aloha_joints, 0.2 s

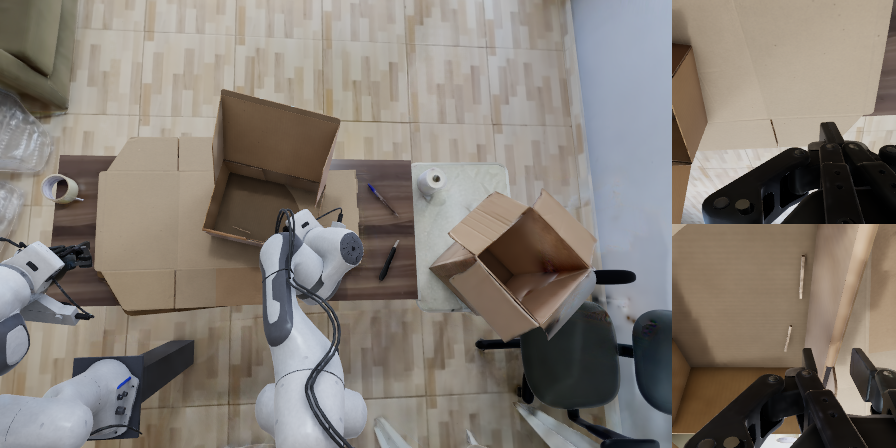R joints -8 -19 8 -156 49 134 -114, 400 -218 192, 12 50 -86, -97 24 1, 31. L joints -9 -50 -3 -164 -6 140 -2, 385 226 326, 43 -11 -90, 13 99 -6, 0. Camera 293 -276 1250, 15 -10 -98, -2 -99 10
[-0.153, -0.879, -0.047, -2.865, -0.107, 2.451, -0.034, 0.00, -0.131, -0.332, 0.135, -2.725, 0.851, 2.347, -1.983, 0.36]

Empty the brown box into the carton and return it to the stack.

[-0.153, -0.879, -0.047, -2.865, -0.107, 2.451, -0.034, 0.00, -0.103, -0.285, 0.152, -2.740, 0.893, 2.410, -2.009, 0.35]
